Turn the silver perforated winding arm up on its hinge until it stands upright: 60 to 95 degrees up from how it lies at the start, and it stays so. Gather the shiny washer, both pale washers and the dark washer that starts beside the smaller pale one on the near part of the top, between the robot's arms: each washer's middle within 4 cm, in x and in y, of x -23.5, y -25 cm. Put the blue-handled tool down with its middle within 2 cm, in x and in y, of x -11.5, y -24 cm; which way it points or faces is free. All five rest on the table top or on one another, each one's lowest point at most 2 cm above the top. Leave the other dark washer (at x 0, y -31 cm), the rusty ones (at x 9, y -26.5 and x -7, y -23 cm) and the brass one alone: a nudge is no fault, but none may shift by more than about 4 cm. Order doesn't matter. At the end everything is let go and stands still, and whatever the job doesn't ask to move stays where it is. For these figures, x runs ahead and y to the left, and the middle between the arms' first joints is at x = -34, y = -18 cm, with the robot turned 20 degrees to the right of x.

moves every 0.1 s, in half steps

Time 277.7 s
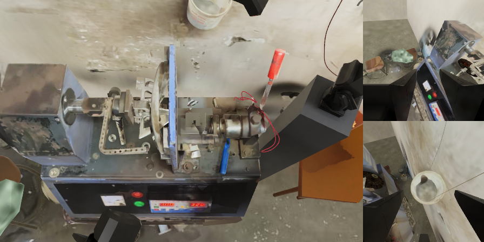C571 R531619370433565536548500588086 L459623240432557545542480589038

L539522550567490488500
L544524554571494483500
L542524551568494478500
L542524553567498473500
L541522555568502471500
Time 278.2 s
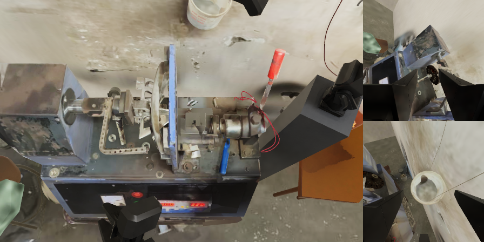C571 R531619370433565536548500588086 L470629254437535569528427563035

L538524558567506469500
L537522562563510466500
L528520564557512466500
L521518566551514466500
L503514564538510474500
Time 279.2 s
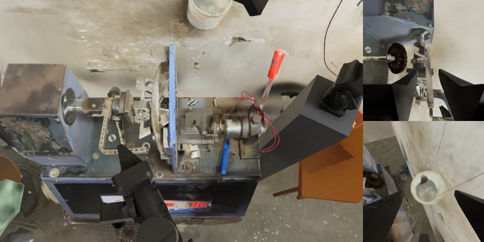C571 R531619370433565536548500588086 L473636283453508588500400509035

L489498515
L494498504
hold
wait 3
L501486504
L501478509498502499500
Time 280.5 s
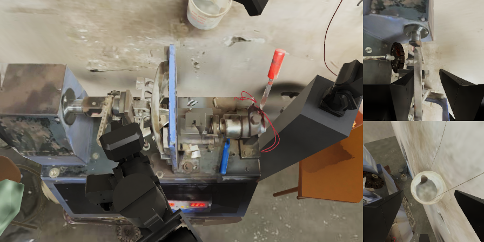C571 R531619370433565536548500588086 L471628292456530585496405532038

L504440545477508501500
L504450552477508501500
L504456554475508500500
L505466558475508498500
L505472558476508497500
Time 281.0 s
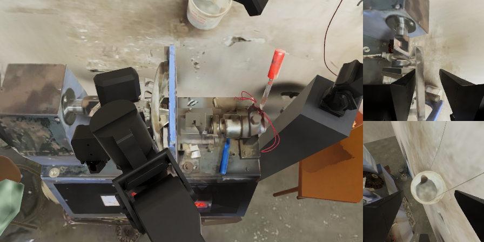C571 R531619370433565536548500588086 L472620304462550578497415553038

L504480560478508497500
L506484561476508497500
L504490547482506498500
L504492533490506499500
L503492518
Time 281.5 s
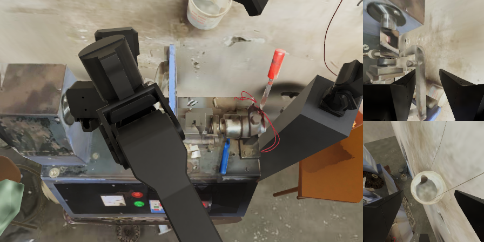C571 R531619370433565536548500588086 L472619315468564570497426567038

L502494507
L503492503
L503494503
L503494503
L503494503
L503494503
L503494503
L503494505
L503492503
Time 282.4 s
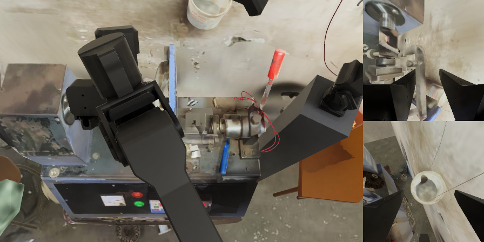C571 R531619370433565536548500588086 L472619315468564570497426567038

L503494503
L503494503
L503494503
L503492503
L503494503
L501494503
L503494503
L501496503
L503494503
L501492503
L501496503
L501494503
L503496503
L502494501
L502494501
L503496503
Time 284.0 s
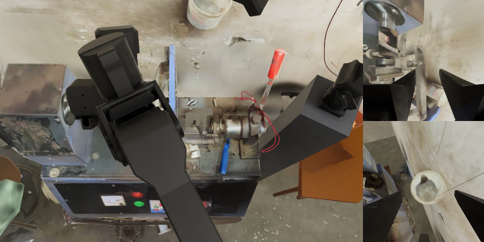C571 R531619370433565536548500588086 L472619315468564570498426567038

L501494503
L503494503
L501496503
L503496503
L503494503
L507488490502500501493
L511484478500500500493
L515480461501502503500
L521472448503504505500
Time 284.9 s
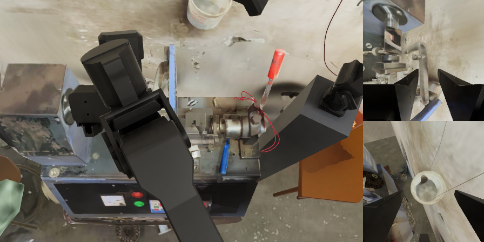C571 R531619370433565536548500588086 L474618312469564570498426567030

L500500500500500500500
L500500500500500500500
L498510499
L502504494
L497498497
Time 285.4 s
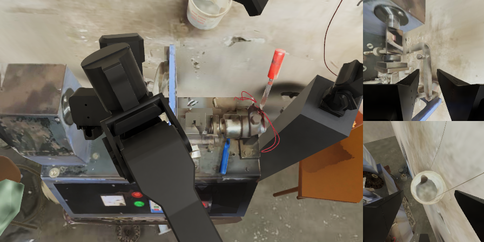C571 R531619370433565536548500588086 L474617311469564571499426567029

hold
L499504497
L499506497
L500504500
hold
hold
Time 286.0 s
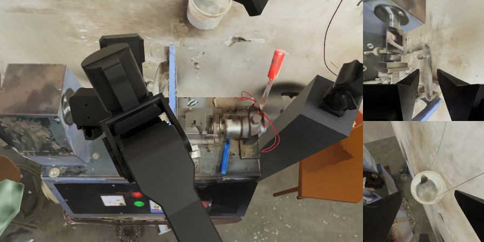C571 R531619370433565536548500588086 L474617311469564570499426567029

hold
hold
L502496494505500504500
L504492489511500506500
L507486483517500507500
L509478480522500511500
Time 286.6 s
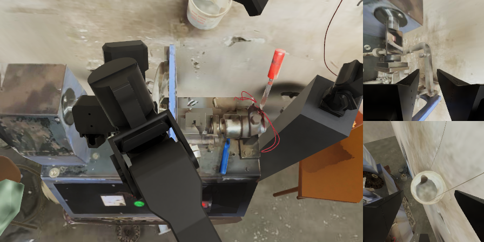C571 R531619370433565536548500588086 L475616308466557575502421561029

L507488477519502512500
L505496477513502511500
L503514463505508512500
L501526450497514516500
L499546430491520522500
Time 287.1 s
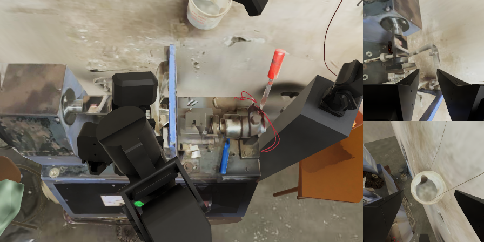C571 R531619370433565536548500588086 L476617300465548580513418555029

L499554418491522527500
L501568418490524530500
L502572423489524534500
L504582436485526539500
L507590446484528543500
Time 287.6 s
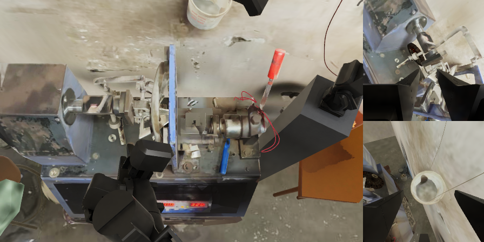C571 R531619370433565536548500588086 L476636279470547583550434556029

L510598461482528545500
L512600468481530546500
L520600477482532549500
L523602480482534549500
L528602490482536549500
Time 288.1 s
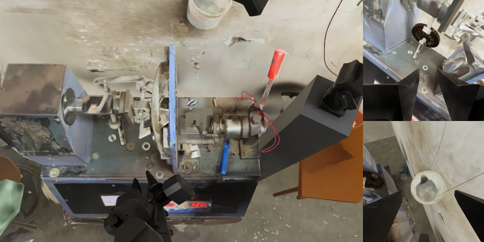C571 R531619370433565536548500588086 L481661272474549583585470544029

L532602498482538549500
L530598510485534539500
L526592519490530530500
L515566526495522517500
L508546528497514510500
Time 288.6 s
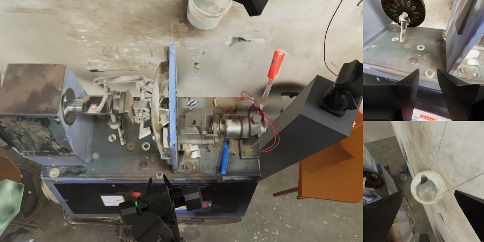C571 R531619370433565536548500588086 L487682276482551584598499521029

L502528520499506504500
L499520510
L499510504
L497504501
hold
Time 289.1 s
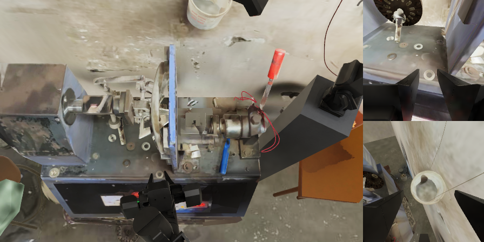C571 R531619370433565536548500588086 L487685278484549585598500519029

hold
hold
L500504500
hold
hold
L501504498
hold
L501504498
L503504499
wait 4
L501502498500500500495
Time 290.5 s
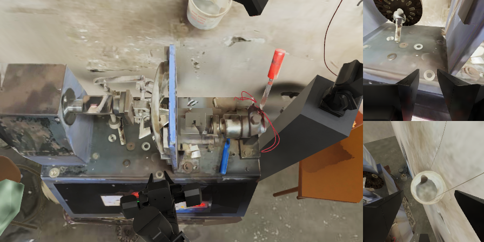C571 R531619370433565536548500588086 L487685278484549585598500519029

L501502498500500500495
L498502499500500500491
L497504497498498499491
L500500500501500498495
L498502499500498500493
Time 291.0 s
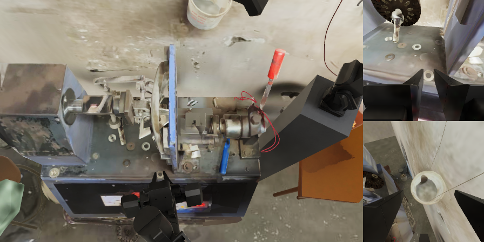C571 R531619370433565536548500588086 L488685278485549586598499518016

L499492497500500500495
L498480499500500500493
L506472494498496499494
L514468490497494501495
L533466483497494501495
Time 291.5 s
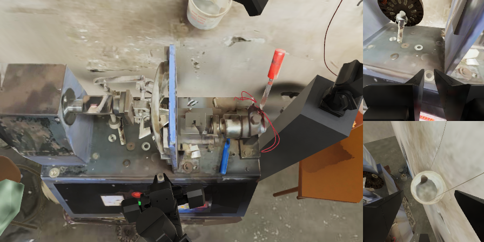C571 R531619370433565536548500588086 L489681276481552583597500523014

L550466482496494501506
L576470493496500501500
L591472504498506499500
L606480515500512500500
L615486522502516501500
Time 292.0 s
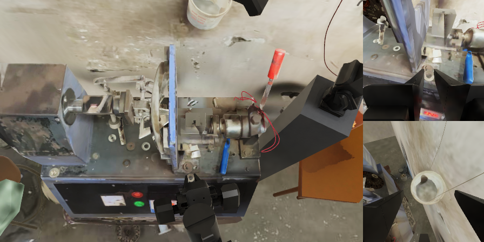C571 R531619370433565536548500588086 L510676276483555582598501519014

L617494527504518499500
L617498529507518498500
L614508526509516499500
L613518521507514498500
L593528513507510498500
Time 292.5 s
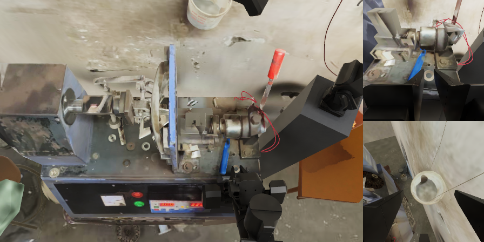C571 R531619370433565536548500588086 L538679281495552585600500506014

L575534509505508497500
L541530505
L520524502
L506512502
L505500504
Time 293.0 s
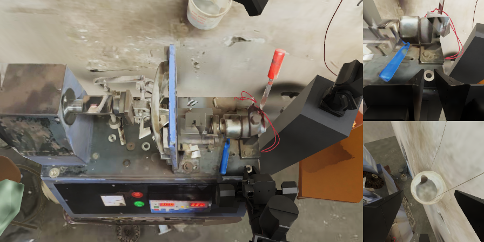C571 R531619370433565536548500588086 L545685282496550586600500504014

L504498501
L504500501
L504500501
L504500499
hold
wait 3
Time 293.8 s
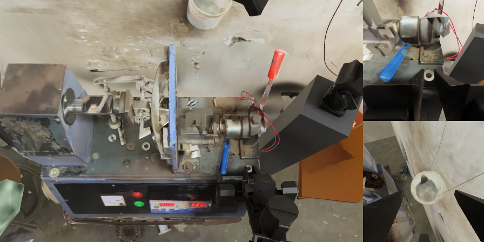C571 R531619370433565536548500588086 L546685282497550586600500504014

L500498500502500501523
L500500500500500500523
L498490499500500500514
L499482497
L497476495494502504500
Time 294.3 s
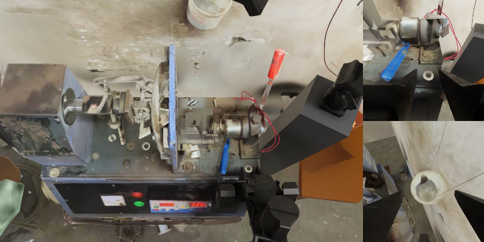C571 R531619370433565536548500588086 L546683281497551586600500504036

L495472496487504506500
L484466497471508512500
L477460499459510516500
L467468504445512516500
L460474514441510513500
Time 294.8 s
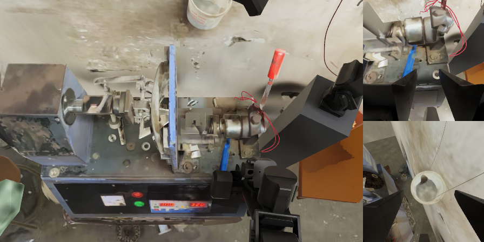C571 R531619370433565536548500588086 L541676281496573568599510496036

L457490522439512506500
L459506525439512501500
L464512526447512496500
L472514522454512492500
L482512515469508492500
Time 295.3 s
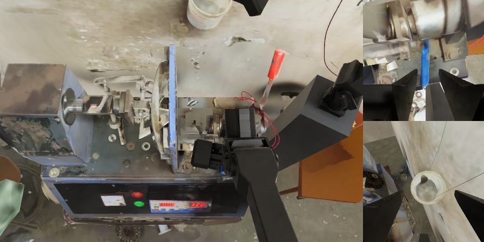C571 R531619370433565536548500588086 L531678286502598522598502481036

L490506512482504496500
L496504507492502498500
L498498506
hold
hold
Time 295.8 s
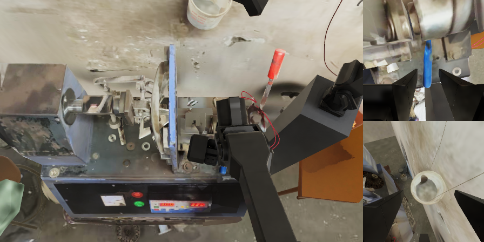C571 R531619370433565536548500588086 L530679287504599516598499480036

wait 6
L498514499501500503500
L499526497
L499534496
L501532498
L501522498
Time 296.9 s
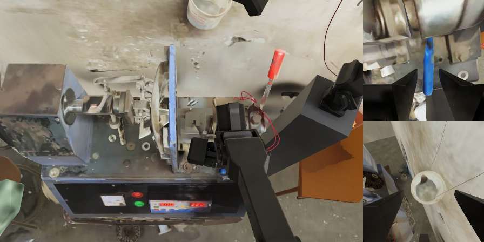C571 R531619370433565536548500588086 L530685287503599517598500480036

L498508499
hold
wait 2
L501502498500502500495
L501500498500502500495
L501500498500500500491
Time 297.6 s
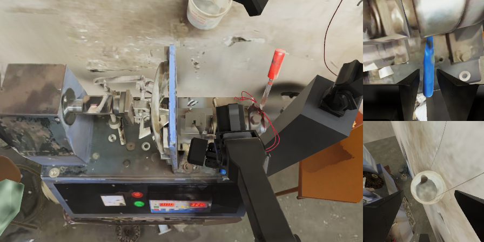C571 R531619370433565536548500588086 L530686287503599517598500479027

L500498500500498500491
L500500500500500500491
L500502500500500500492
L500500500500500500495
L500500500500500500493
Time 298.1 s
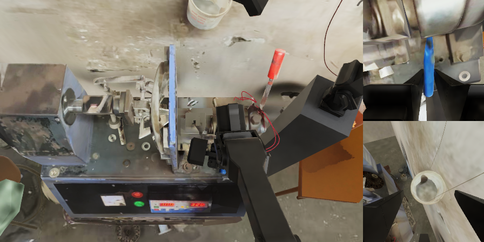C571 R531619370433565536548500588086 L530685287503599517598500479015

L500500500500500500495
L500500500500500500495
L501502498500500500505
hold
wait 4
L498498493
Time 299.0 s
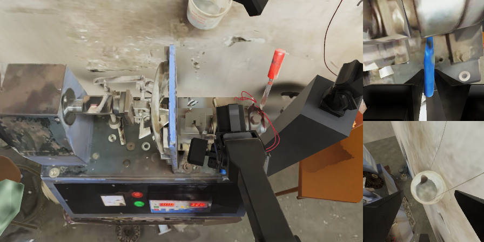C571 R531619370433565536548500588086 L530685287503598517598500479014

L495492488
L495494482
L497492482500498500500
L497490489500488500500
L499486496500480500500
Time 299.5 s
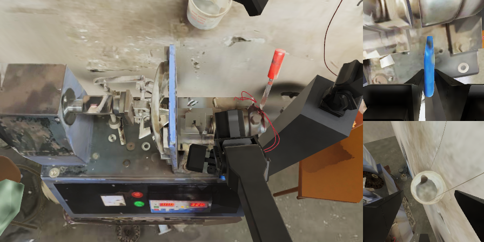C571 R531619370433565536548500588086 L529684283503599516599500484014

L499476497498464499500
L494468498498450499500
L492464498501436498500
L492466498501430498500
L486476498500418500500
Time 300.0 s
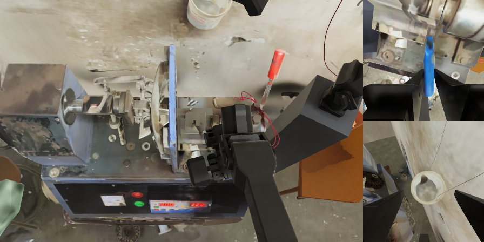C571 R531619370433565536548500588086 L528677282495599514594500533014

L480484496500408500500
L475504500502402501500
L472522504502404501500
L477536505502422501500
L483536507502438501500
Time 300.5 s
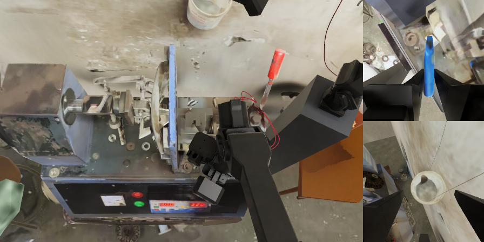C571 R531619370433565536548500588086 L522681282485599506545501589014

L490534505502466501500
L494528504502484501500
L499518502
L498506499
hold
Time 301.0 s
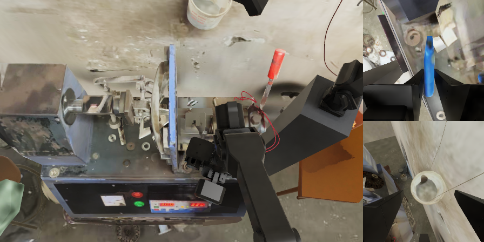C571 R531619370433565536548500588086 L521685283484599505534500594014

hold
hold
L500500500500500500518
L500500500500500500518
L500488500500500500511
L500478500
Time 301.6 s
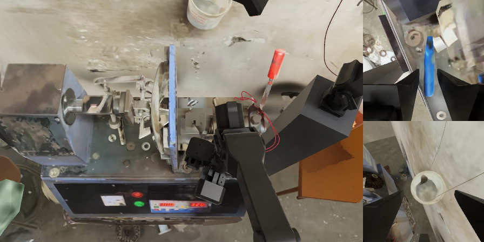C571 R531619370433565536548500588086 L521685282484599505534501594030

L501464498502502501500
L497458495504504499500
L490460484515516500500
L483468474525526502500
L478482464532534506500
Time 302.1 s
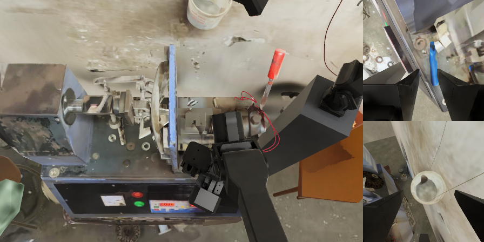C571 R531619370433565536548500588086 L519676278484597519545490589029

L474488462535538509500
L465494466539540517500
L456496467541538522500
L443500475539534529500
L435502481538530533500
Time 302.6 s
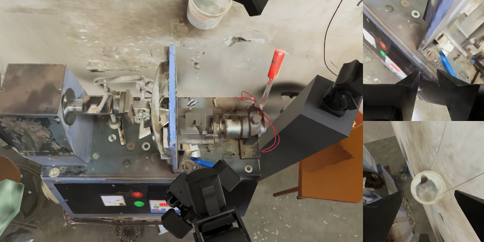C571 R531619370433565536548500588086 L507675270480582554573476564029

L423502492534526538500
L417504497531522541500
L409506509525518540500
L402510517520516536500
L395512534516518530500
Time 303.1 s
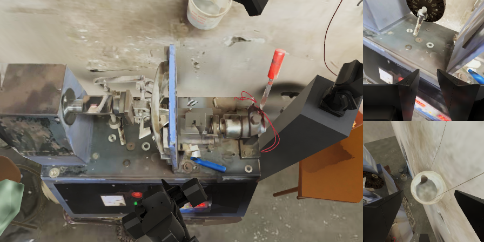C571 R531619370433565536548500588086 L484678271469559575588489545029

L396514544513520525500
L406514556508518520500
L422516561505518516500
L453518554503514511500
L474520542503510505500
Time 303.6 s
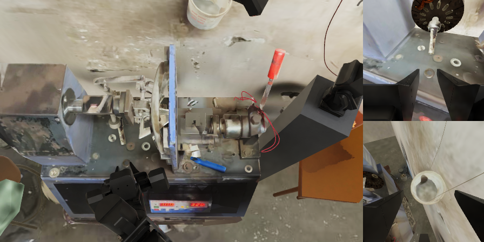C571 R531619370433565536548500588086 L466683284473551582595500532029

L492520525501506503500
L498518514
L500510506
L501504503
hold
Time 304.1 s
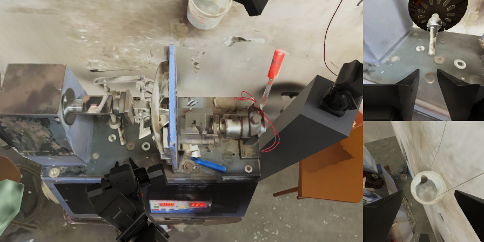C571 R531619370433565536548500588086 L465685286473549583595500530029

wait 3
L502502501500502500495
L502500501500502500495
L500500500501500498491
L498502499500500500491
L500502500500500500491
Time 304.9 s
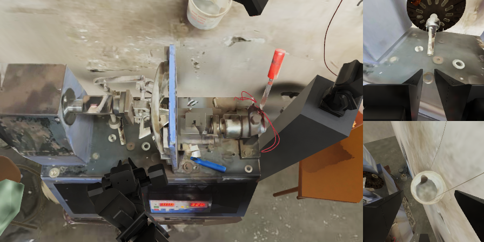C571 R531619370433565536548500588086 L465685287475549583596500529017

L499500497500500500492
L499492496498498499495
L498478493500498500495
L512476481502498501505
L522476471504498499500
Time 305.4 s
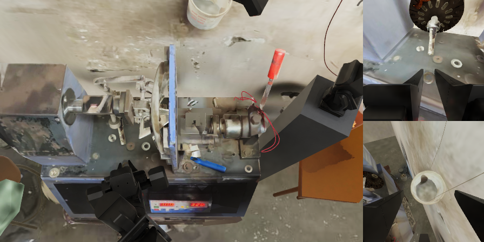C571 R531619370433565536548500588086 L466683284473550582595500531016

L548484467
L567488467501496498500
L596488470499498497500
L614488471497500497500
L620488480499504497500
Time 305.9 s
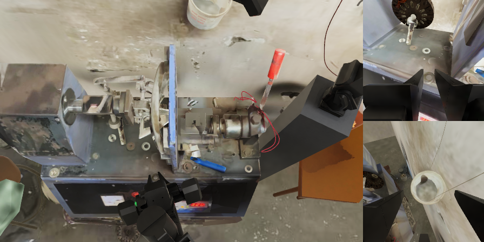C571 R531619370433565536548500588086 L488680276474552581595498532016

L614486486498508499500
L616480505500514500500
L622478518500518500500
L625480529502520501500
L624484533502520501500
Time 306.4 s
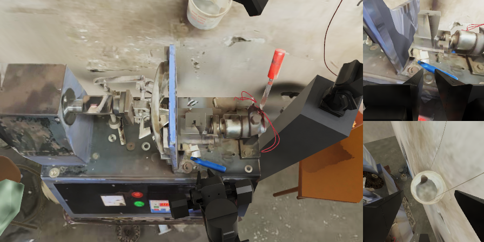C571 R531619370433565536548500588086 L518676279485553584598499518016

L622498531504520501500
L622514524504520501500
L605530514504516501500
L587534509504512501500
L549532505503506499500
